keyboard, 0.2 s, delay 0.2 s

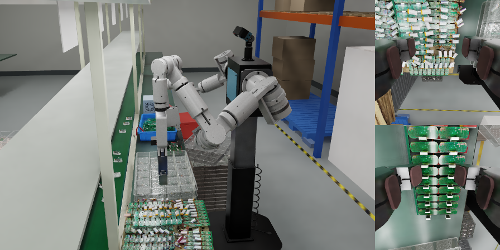R -98 929 2115, 16 99 2, 99 -16 6, 57. L -103 664 1212, 0 100 -2, -8 2 100, 101. Camera 955, 0 34 94, 100 0 0

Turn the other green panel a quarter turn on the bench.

R> z10 L> x1
